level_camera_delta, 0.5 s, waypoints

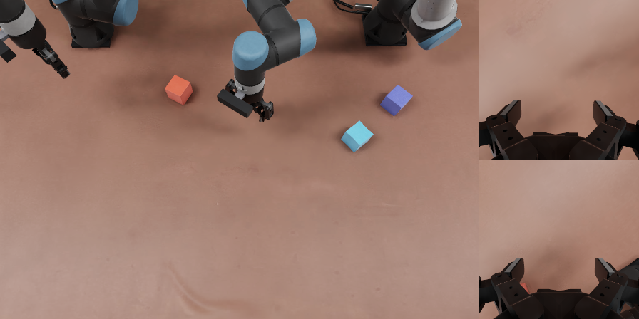R -494 767 539, 0 100 0, -72 0 69, 85. L 12 913 475, 0 100 0, -83 0 56, 85. Camera 1047, -2 94 33, 100 2 0

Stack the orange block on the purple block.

R500500500500500500499 L316539601500493499501
